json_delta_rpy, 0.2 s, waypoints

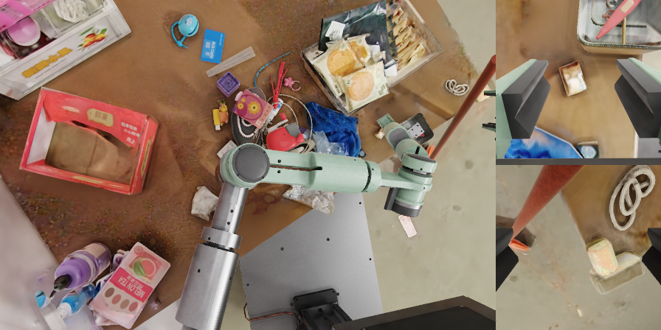R 396 -453 79, 27 -1 -96, 96 -2 27, 75. L 373 -183 76, 20 -38 -90, -90 -44 -1, 46. Camera 352 299 960, 1 -10 -100, -17 -98 9

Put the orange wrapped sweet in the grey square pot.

{"right": {"rotation": {"roll": 0.0, "pitch": 0.0, "yaw": -0.1}}, "left": {"position": {"x": 0.0, "y": 7.1, "z": -3.3}, "rotation": {"roll": 1.5, "pitch": 0.5, "yaw": 1.5}}}
